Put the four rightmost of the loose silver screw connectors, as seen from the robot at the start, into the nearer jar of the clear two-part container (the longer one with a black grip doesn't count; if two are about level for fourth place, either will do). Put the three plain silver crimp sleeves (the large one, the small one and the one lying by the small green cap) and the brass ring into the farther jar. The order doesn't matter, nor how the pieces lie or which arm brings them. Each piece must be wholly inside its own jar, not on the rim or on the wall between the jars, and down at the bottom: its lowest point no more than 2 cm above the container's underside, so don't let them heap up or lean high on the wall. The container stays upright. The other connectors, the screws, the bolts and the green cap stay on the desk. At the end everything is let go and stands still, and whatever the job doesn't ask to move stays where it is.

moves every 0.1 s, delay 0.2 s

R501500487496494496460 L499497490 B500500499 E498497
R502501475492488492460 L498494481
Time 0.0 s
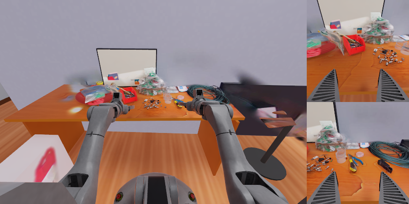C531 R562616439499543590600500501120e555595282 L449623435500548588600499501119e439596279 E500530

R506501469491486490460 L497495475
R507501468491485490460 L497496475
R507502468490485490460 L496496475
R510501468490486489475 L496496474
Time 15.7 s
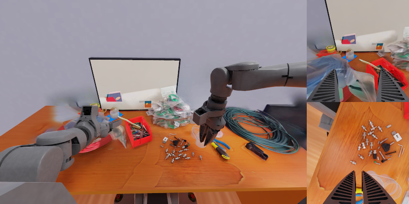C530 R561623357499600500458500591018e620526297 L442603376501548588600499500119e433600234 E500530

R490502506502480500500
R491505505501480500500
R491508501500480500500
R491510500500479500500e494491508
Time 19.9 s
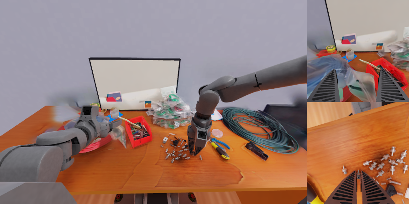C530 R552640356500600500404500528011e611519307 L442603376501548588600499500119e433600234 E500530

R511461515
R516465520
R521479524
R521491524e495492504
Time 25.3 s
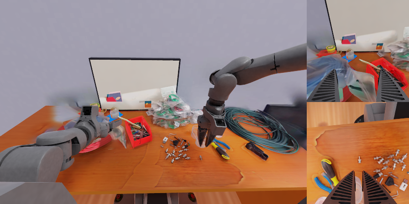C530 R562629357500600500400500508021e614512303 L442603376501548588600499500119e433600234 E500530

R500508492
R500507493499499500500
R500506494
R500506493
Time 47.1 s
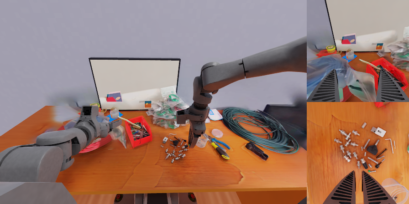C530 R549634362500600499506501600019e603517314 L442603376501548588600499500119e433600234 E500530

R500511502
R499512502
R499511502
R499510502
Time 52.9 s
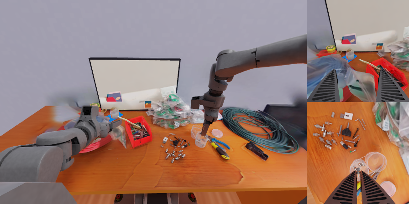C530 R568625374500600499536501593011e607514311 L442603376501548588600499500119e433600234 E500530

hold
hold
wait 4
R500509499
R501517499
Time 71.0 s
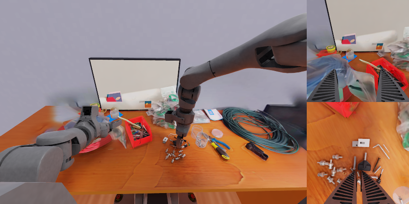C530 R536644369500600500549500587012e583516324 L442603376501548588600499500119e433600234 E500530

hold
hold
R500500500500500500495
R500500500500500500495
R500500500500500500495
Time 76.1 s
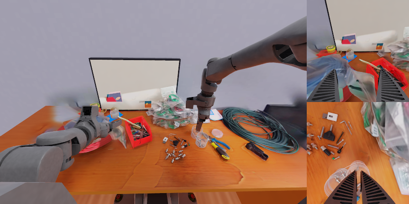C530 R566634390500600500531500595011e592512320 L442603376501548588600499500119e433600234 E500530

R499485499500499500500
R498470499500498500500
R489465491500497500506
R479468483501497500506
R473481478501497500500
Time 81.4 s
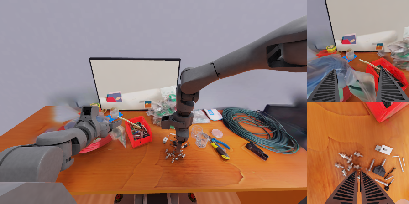C530 R531642360500600499518501598008e587516323 L442603376501548588600499500119e433600234 E500530

R501504502
R501503501
R499503501
R498503501
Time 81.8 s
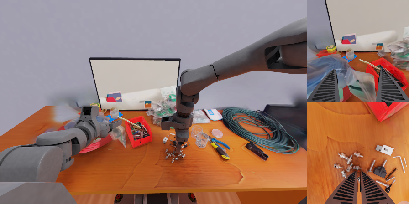C530 R531643360500600500518500598008e587517323 L442603376501548588600499500119e433600234 E500530

R498503501
R498503500
R499503500
R499503499
R499503499
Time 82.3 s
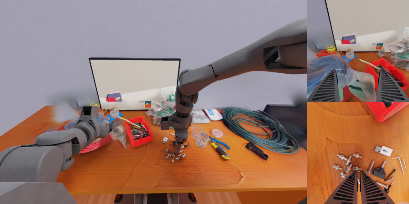C530 R531643361500600500518500598008e586517323 L442603376501548588600499500119e433600234 E500530

R500503499
R500503499
R500503499
R500503499
R500503499
R500503499
R500503499
R500503499
R500503499
R500503499
R500498499
R500493499
R501494500500500500505
R502497502500500500505
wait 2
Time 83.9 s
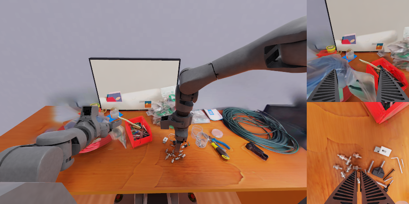C530 R531642361500600500517500598011e586516323 L442603376501548588600499500119e433600234 E500530

hold
hold
hold
hold
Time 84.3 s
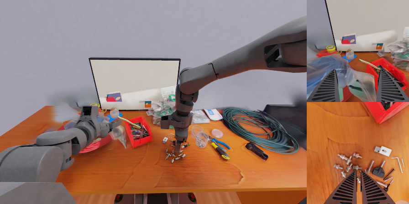C530 R531642361500600500517500598012e586516323 L442603376501548588600499500119e433600234 E500530

hold
R500502500
R501503501
R501504501
R500505499
R499506498
R500505498
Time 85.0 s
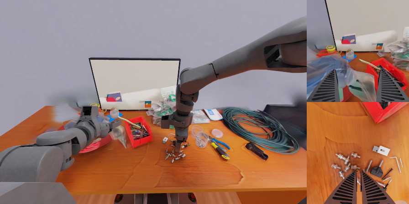C530 R531642362500600500517500598012e586516323 L442603376501548588600499500119e433600234 E500530

R500504499
R500503499
R500503499
R500502499
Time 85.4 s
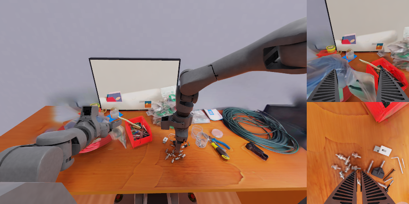C530 R531643362500600500517500598012e586517323 L442603376501548588600499500119e433600234 E500530

R500502499
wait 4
R500500500500500500495
R500500500500500500495
R500500500500500500495
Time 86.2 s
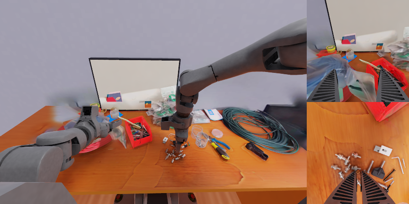C530 R531644362500600500517500598008e586517323 L442603376501548588600499500119e433600234 E500530

R500500500500500500495
R500500500500500500495
R500500500500500500495
R500500500500500500507
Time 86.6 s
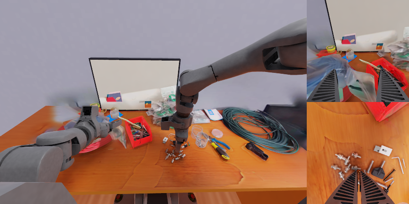C530 R531644362500600500517500598006e586517323 L442603376501548588600499500119e433600234 E500530

hold
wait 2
R501490501
R503479503
R513472511500493500500
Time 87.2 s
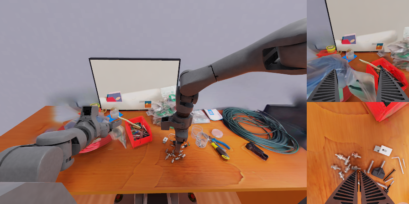C530 R531643361500600500517500599006e587516323 L442603376501548588600499500119e433600234 E500530

R521470518500485500500
R522469522500483501500
R522470524501482501500
R523474525501483501500
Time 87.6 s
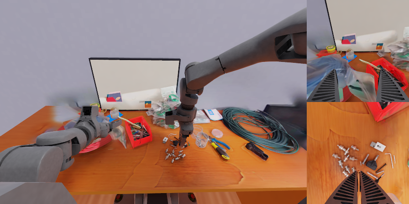C530 R538633366501600499500501600006e590508320 L442603376501548588600499500119e433600234 E500530

R523476524501484501500
R515483517501490501500
R516488516500490501500e511503495
R524490520500486500500e512507495
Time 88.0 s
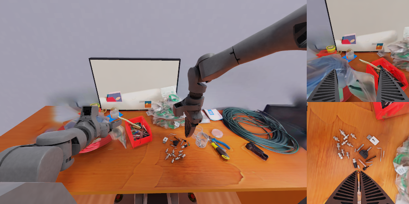C530 R546626373500600500480500598006e595503317 L442603376501548588600499500119e433600234 E500530

R518494515500490501500
R518498513500491500500
R521500515499489500500
R520501515499489500500
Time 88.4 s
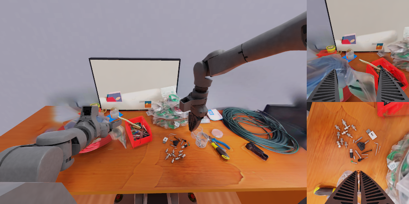C530 R555623381500600501462499593006e598504316 L442603376501548588600499500119e433600234 E500530

R512501508500494500500
R510502505500496500500
R512502507500495500500
R512502507499495500500
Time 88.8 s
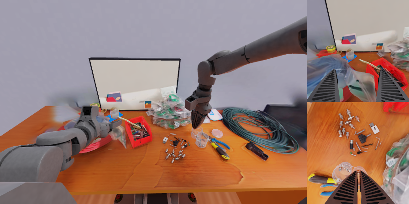C530 R560623386500600501452499588006e599507316 L442603376501548588600499500119e433600234 E500530

R510502505499496500500
R508501505500496500500
R506501504500497500500e496498502
R506501504500497500500e496498502
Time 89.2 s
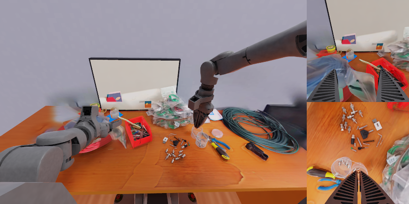C530 R564624388500600500446500584006e599509316 L442603376501548588600499500119e433600234 E500530

R503498507500497500500
R503497507500497500500
R503499502
hold
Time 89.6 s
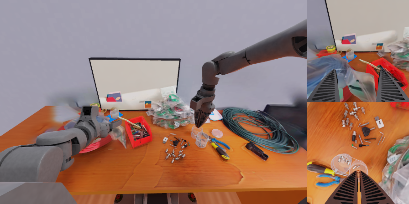C530 R566624390500600500443500582006e598509317 L442603376501548588600499500119e433600234 E500530

hold
hold
R500509501
R499518501
R499521500
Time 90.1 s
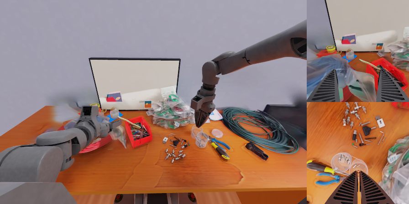C530 R566625390500600500442500582006e597511317 L442603376501548588600499500119e433600234 E500530

R499519500
R500513501
R500509501
R500505501
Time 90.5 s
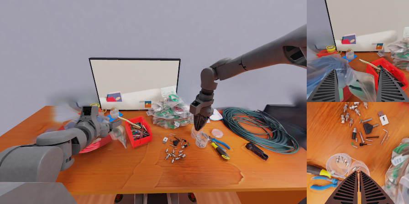C530 R566632390500600499442501582006e597514318 L442603376501548588600499500119e433600234 E500530

R499503501
R500501501501500500514
hold
hold
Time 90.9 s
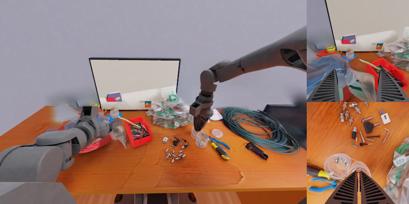C530 R566634390500600500442500581011e596515318 L442603376501548588600499500119e433600234 E500530

R502499502500501500495
R501499502500501500495
R500500500
R499501498
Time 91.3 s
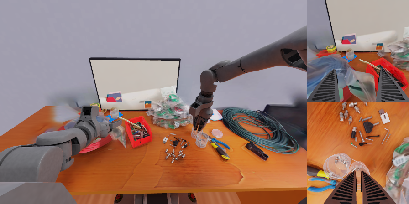C530 R566634390500600500442500582012e596515318 L442603376501548588600499500119e433600234 E500530

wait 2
R498485499500493500500
R498471498500486500500
R493469496501482500508
R488475492501482500508
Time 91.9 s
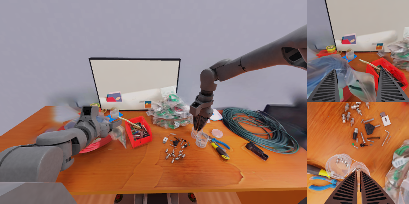C530 R565629389500600499435500576009e597513318 L442603376501548588600499500119e433600234 E500530

R482488487500483500506
R479499485501483500500
R478508484501482500500
R479511484500482500500
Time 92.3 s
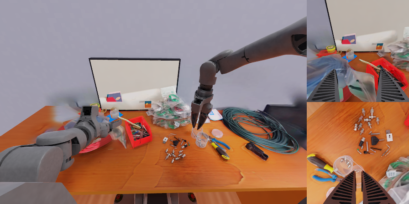C530 R560624385500600500421500561017e597508317 L442603376501548588600499500119e433600234 E500530

R482513486500484500500
R484513488500486500500
R487511490500489500500
R492507494500493501500
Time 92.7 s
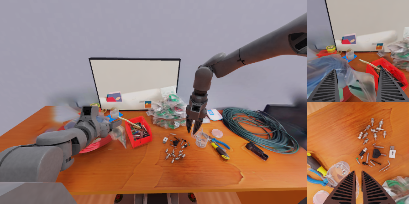C530 R552628379501600501408500540017e596507318 L442603376501548588600499500119e433600234 E500530

R493506495499494501500
R493506495500494500500
R493505496500494500500
R493504496500495500500
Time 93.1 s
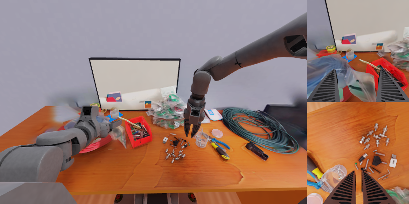C530 R550631376500600500405500531017e594508318 L442603376501548588600499500119e433600234 E500530

R494504497500495500500
R494504497500495500500
R494505496500495501500
R495504497500496501500
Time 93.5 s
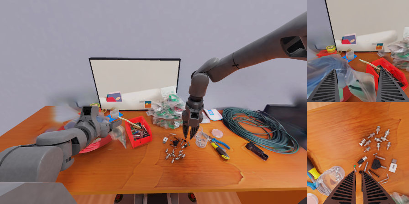C530 R548633375501600500403501525017e594508319 L442603376501548588600499500119e433600234 E500530

R497502498
R498500500
R498500501
R498500500
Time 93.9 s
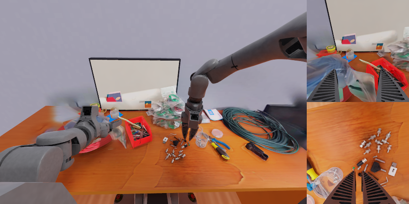C530 R547634374500600500403500523017e593509319 L442603376501548588600499500119e433600234 E500530

hold
hold
R499503501
R499506500
R500510500
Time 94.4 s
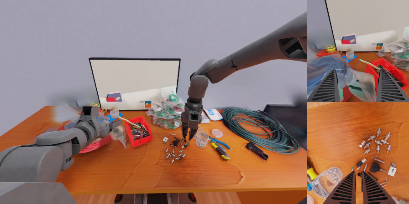C530 R547634374500600500402500522017e593509319 L442603376501548588600499500119e433600234 E500530

R500512500
R500512501
R500511500
R501507501
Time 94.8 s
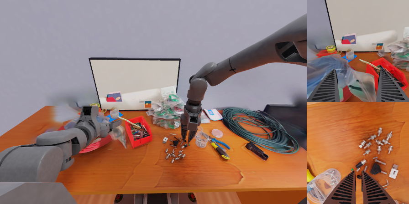C530 R546638374500600500402500522017e592511320 L442603376501548588600499500119e433600234 E500530

R501506501
R501507501
R501507500
R501506501
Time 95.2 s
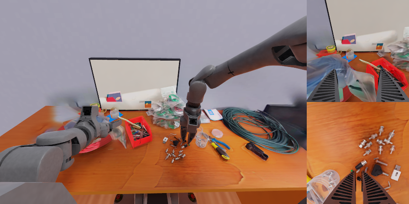C530 R546641374500600500402500522017e592513320 L442603376501548588600499500119e433600234 E500530

R501506501
R501506501
R501505500
R501503501
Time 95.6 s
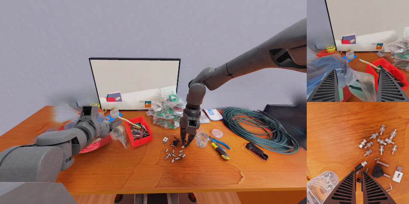C530 R546643374500600500402500522017e592514321 L442603376501548588600499500119e433600234 E500530

R502502501
R502501500
R501501500
hold
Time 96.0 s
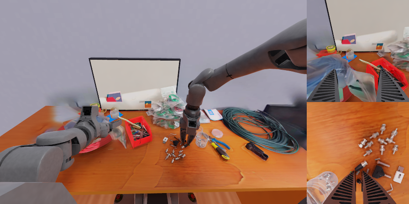C530 R546644374500600500402500522017e591514321 L442603376501548588600499500119e433600234 E500530

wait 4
R501501500500500500495
R501500500500500500495
R501500500500500500494
R500500500500500500495
R500500500500500500495
R500500500500500500495
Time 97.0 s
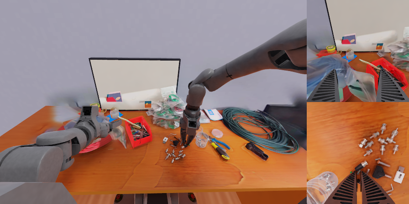C530 R546644374500600500402500522010e591515321 L442603376501548588600499500119e433600234 E500530

R500500500500500500495
R500500500500500500495
R500500500500500500507
hold
hold
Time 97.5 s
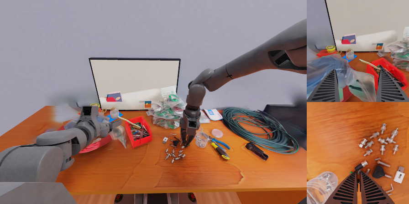C530 R546644374500600500402500522008e591515321 L442603376501548588600499500119e433600234 E500530

hold
R501489501
R503478502
R511463509
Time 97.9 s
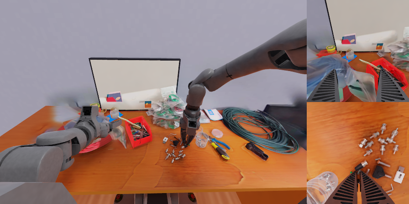C530 R546643375500600500402500522008e592513320 L442603376501548588600499500119e433600234 E500530

R518454515
R525452522
R528455525
R523475522
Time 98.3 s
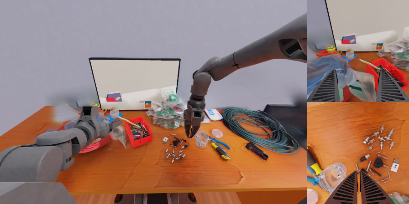C530 R552630378500600499402500522008e593509319 L442603376501548588600499500119e433600234 E500530

R516494515
R511505508
R507505507
R505504506
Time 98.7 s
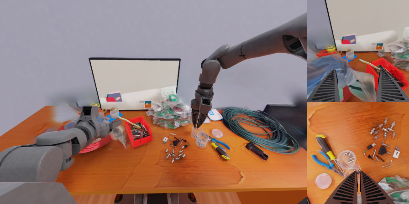C530 R562622386500600500403500522008e594509319 L442603376501548588600499500119e433600234 E500530

R503503504
R502503503
R502502503
R503502503
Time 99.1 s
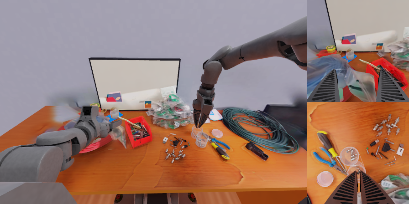C530 R565623389500600500403500522008e592513320 L442603376501548588600499500119e433600234 E500530

R502502504
R500502503
R498501500
R498500499
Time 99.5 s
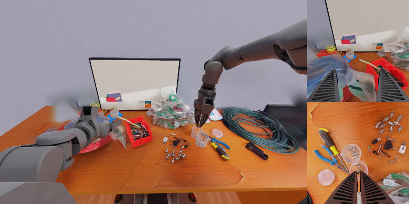C530 R567624390500600500403500522008e592515321 L442603376501548588600499500119e433600234 E500530

R498499500
R498499500
R497499500
R498499501
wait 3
